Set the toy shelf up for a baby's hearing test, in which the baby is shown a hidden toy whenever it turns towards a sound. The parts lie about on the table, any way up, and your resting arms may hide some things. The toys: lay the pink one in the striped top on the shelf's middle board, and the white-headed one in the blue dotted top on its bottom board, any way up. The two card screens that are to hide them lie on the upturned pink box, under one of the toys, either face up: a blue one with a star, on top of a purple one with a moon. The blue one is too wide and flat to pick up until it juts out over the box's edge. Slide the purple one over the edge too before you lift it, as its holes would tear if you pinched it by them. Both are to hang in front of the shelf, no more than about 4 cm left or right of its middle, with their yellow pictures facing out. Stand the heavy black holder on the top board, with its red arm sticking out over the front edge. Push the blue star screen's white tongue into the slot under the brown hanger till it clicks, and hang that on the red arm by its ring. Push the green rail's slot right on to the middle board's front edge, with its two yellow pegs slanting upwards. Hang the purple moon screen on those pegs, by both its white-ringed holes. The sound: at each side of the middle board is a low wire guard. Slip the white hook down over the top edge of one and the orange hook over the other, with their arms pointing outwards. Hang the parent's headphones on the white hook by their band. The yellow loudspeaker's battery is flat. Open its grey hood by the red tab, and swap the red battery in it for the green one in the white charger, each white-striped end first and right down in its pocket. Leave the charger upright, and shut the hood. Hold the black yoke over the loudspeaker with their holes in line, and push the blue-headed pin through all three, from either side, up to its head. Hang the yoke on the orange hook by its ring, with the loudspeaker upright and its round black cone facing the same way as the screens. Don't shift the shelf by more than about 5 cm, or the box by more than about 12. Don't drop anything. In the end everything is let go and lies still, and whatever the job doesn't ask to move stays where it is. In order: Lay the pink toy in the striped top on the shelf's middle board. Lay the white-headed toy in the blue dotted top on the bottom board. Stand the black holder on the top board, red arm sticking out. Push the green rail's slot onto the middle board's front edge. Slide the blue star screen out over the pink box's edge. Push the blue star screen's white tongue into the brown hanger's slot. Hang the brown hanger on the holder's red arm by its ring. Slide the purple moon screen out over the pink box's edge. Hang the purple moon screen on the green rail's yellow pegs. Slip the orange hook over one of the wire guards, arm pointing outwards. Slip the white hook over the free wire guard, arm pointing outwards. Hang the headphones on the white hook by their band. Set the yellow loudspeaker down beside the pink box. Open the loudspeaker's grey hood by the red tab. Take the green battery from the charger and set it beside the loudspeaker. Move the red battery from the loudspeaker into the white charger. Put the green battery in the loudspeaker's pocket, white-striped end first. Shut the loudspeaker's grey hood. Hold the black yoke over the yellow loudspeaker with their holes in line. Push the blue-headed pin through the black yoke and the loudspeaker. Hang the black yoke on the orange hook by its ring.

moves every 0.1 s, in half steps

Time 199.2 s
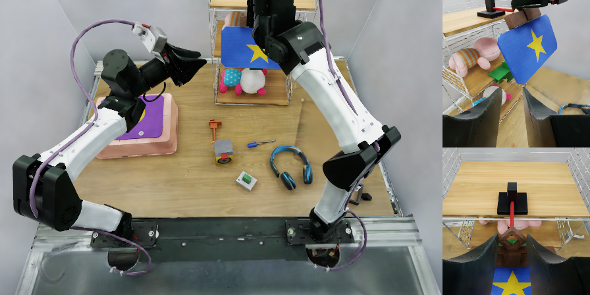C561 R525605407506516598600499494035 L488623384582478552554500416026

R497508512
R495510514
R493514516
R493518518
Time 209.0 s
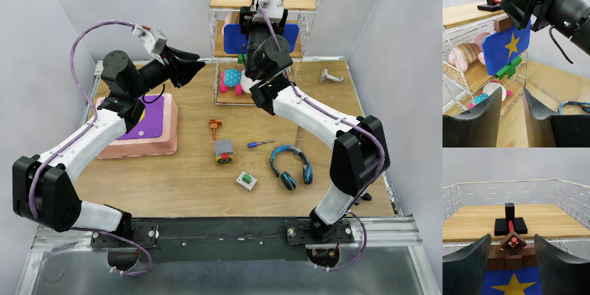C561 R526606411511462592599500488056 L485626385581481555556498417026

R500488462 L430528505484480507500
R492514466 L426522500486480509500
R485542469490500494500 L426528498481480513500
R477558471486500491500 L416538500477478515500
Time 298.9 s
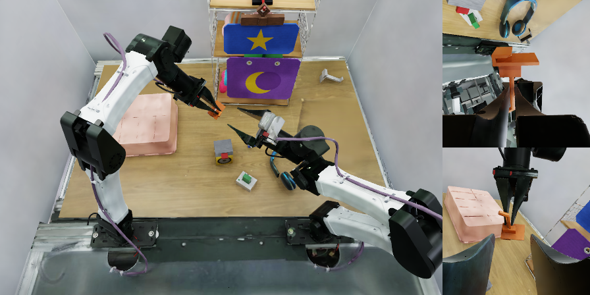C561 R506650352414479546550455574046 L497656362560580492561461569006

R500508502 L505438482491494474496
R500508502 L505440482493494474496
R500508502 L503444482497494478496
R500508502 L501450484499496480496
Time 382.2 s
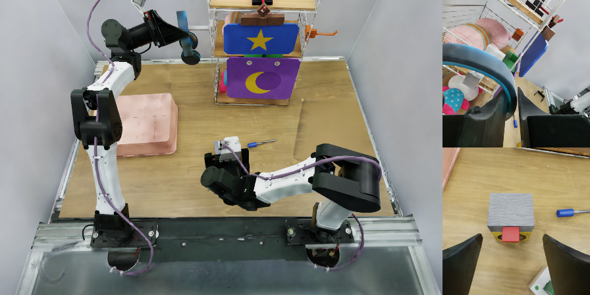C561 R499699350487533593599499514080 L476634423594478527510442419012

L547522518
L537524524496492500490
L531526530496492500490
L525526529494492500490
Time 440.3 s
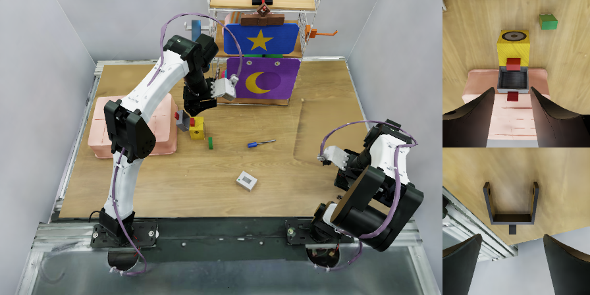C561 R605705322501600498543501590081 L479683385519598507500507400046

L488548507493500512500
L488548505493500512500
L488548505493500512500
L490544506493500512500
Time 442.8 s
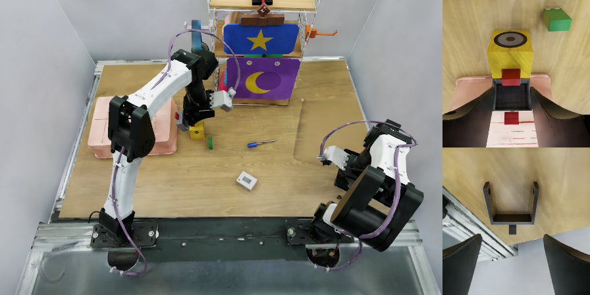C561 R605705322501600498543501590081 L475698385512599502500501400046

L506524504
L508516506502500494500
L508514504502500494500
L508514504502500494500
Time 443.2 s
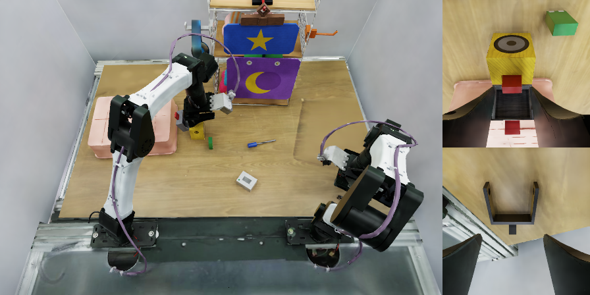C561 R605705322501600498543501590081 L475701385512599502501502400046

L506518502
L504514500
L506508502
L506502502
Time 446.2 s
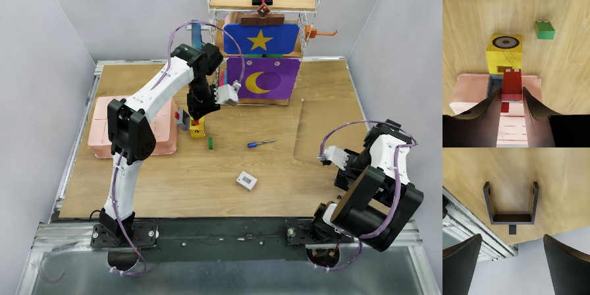C561 R605705322501600498543501590081 L480689382516599505507505400026

L554472423500460500490
L550476428502456500490
L557482433504454498490
L563490437506452496490
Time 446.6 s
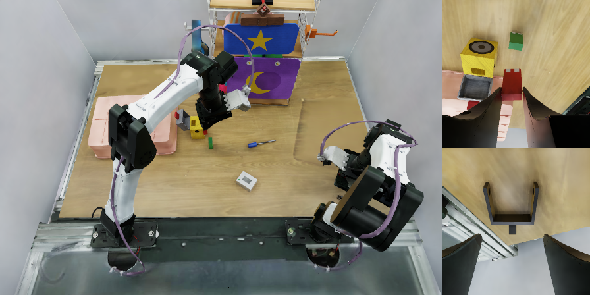C561 R605705322501600498543501590081 L489686369514599507523504403026

L563496443506454496490
L565502443506452496490
L567506443508452494490
L565510445508452494490
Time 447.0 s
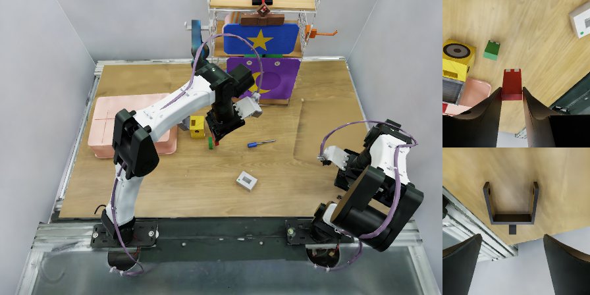C561 R605705322501600498543501590081 L498688359512599510540504409026

L565518445508454494490
L567522449508454494490
L569530449508452496490
L552522466508462496490
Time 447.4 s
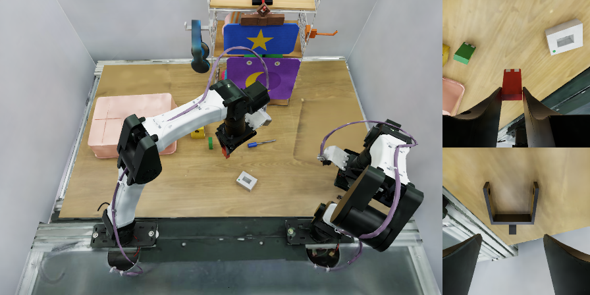C561 R605705322501600498543501590081 L505691351510599513554505416026

L554530465508462496490
L552540464506462498490
L554544461506462498490
L552542466506466500490
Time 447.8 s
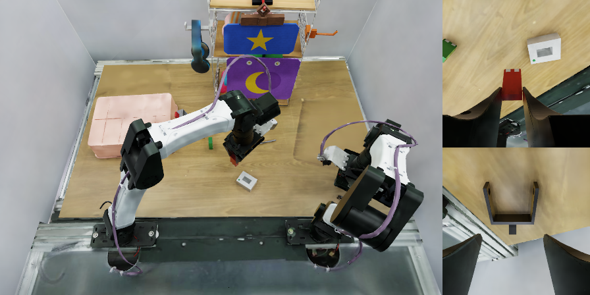C561 R605705322501600498543501590081 L513692344511598517567506426026

L548544470506470500490
L539546478506474502490
L533542484506476502490
L529538487506480502490
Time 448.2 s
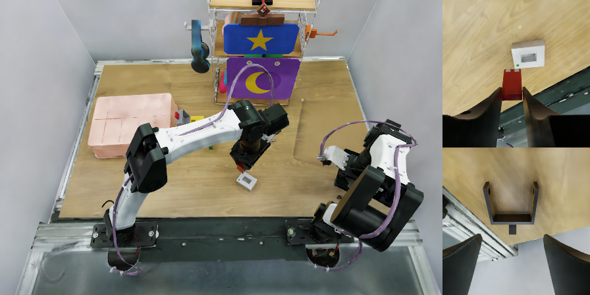C561 R605705322501600498543501590081 L517695339510598519573506432026

L527538489506482502490
L522538491504484502490
L520538491504486504490
L520536491504488504490
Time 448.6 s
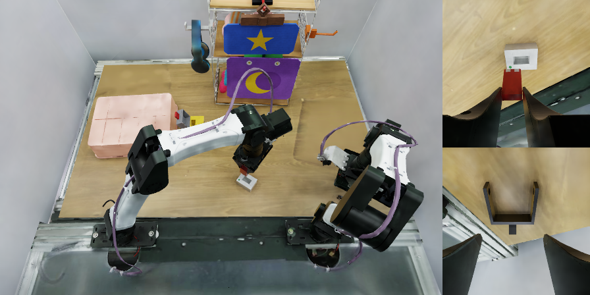C561 R605705322501600498543501590081 L519696337510597521578505437026

L522536491504488504490
L518534495504490504490
L516530499504492504490
L512526503506494504490
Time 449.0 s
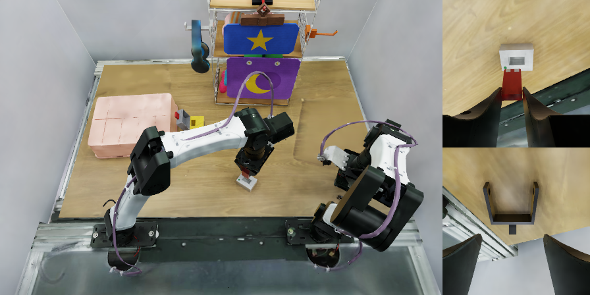C561 R605705322501600498543501590081 L520698336509597521579505439026

L512526505506496504490
L512526505506496504490
L510526502504496504490
L510522502
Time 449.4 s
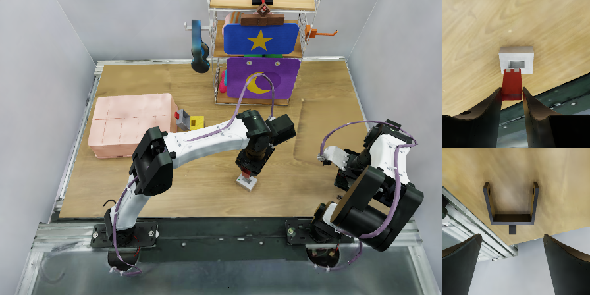C561 R605705322501600498543501590081 L521700336507597522580507440026

L506512502
L506500504
L506492504
L504490502
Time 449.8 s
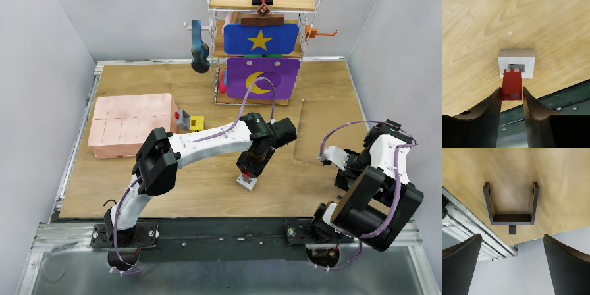C561 R605705322501600498543501590081 L521702336505597522580509441026

L504490502
L504490502
L504490500
L504490500
L502494500
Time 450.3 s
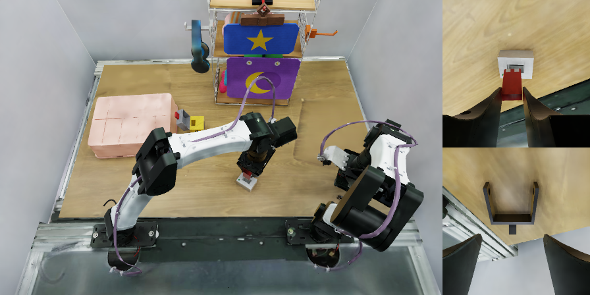C561 R605705322501600498543501590081 L522701336506597523581509441026

L500496500
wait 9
L500502498
L502508496
L502510496502502500490
L502514496
L500518496
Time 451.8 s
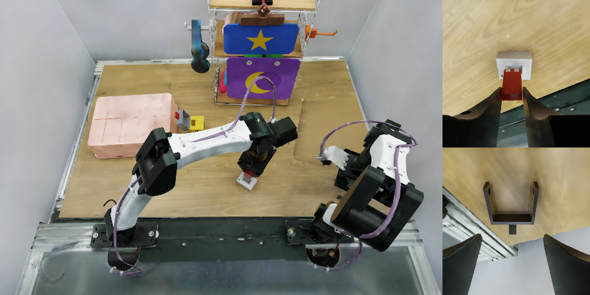C561 R605705322501600498543501590081 L523701337508597523581508441026

L498518496
L494518496
L492516496
L490516496
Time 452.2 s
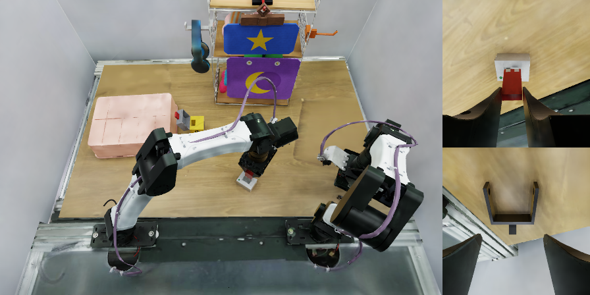C561 R605705322501600498543501590081 L523702337508597524581507441026

L490516496
L492512496
L496504500
hold
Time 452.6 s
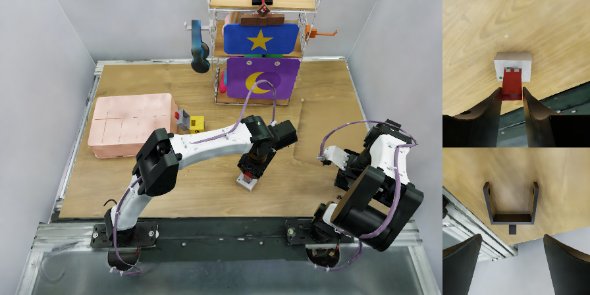C561 R605705322501600498543501590081 L522704336507597523580508441026

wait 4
L500498498
L500498496
L500498494
L500500490
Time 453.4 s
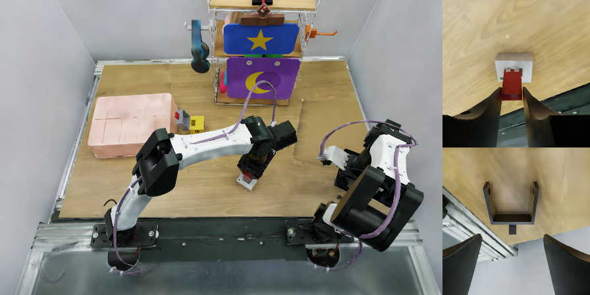C561 R605705322501600498543501590081 L522704336506597524580509441026

L500498492
L502496494
L502494498
L502494498
L502498498
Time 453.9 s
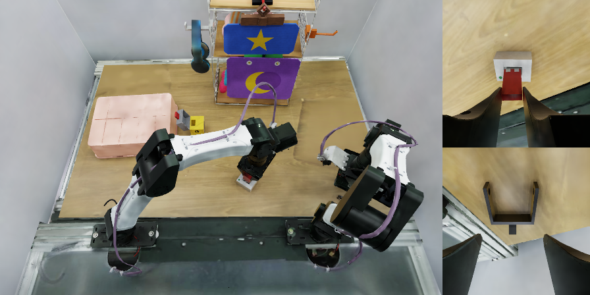C561 R605705322501600498543501590081 L522704335506597524580509440026

L502502498
L502506498
L502512498
L502508498
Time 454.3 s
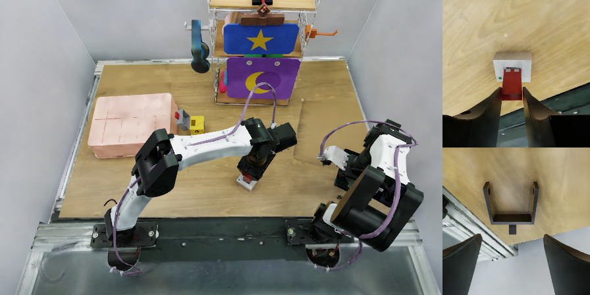C561 R605705322501600498543501590081 L522705335507597524580509440026

L502506498
L502504498
L500504498
hold
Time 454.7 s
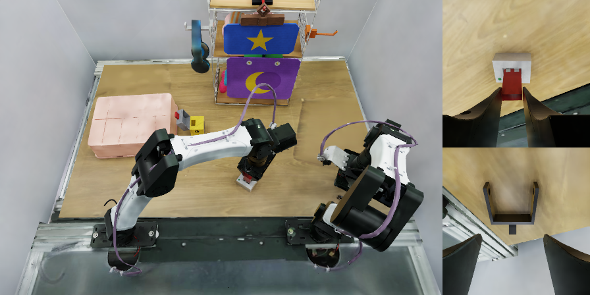C561 R605705322501600498543501590081 L522705335507597524580509440026

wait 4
L502506502496498500490
L502512504494498502490
L504516506492498502490
L504516504490498502490
L504516502488498501490
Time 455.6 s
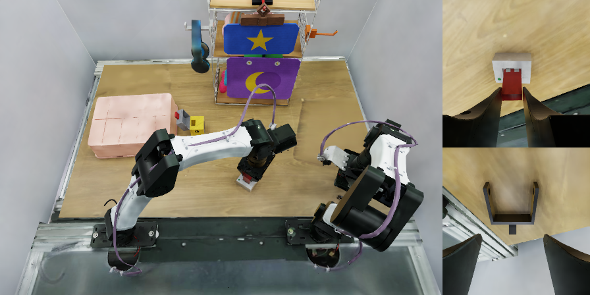C561 R605705322501600498543501590081 L522706335507597524580509441026

L504518502486498503490
L504518504486498503490
L502520504486498503490
L498524504484498505490
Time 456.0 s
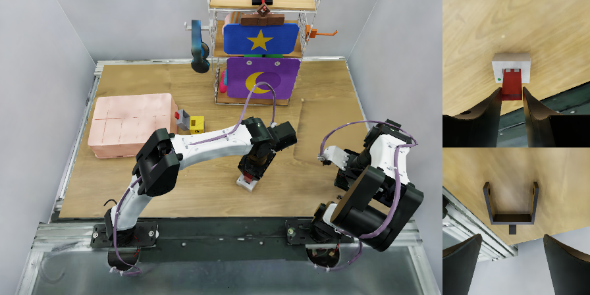C561 R605705322501600498543501590081 L523705335508597522580507441026

L498528504484500505490
L498530504482500507490
L498532504482500505490
L498532504482500505490
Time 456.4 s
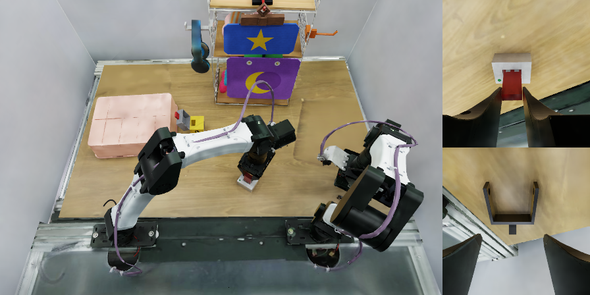C561 R605705322501600498543501590081 L522706335507598517581505442026

L498528504486502505490
L498524504488502503490
L500522504490502506490
L498520504492502506490
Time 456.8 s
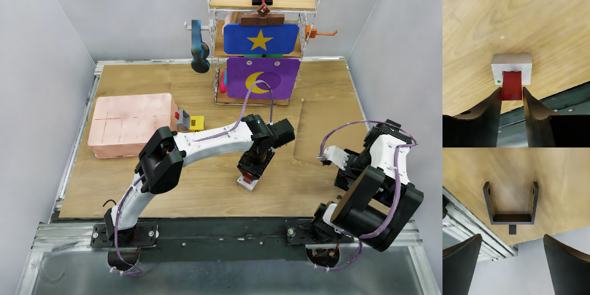C561 R605705322501600498543501590081 L522707335507599516581503442026

L498520504492502506490
L498520504492502504490
L498518502492502504490
L496512500494502504490
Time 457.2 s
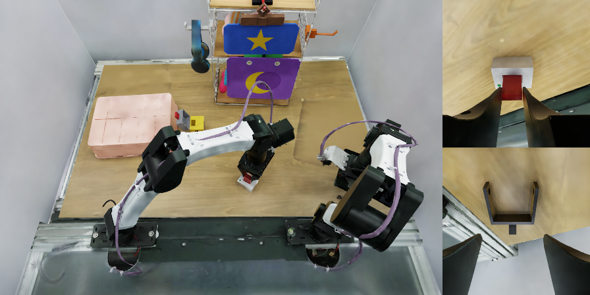C561 R605705322501600498543501590081 L522710336506599513581503442026

L498504500
hold
hold
hold
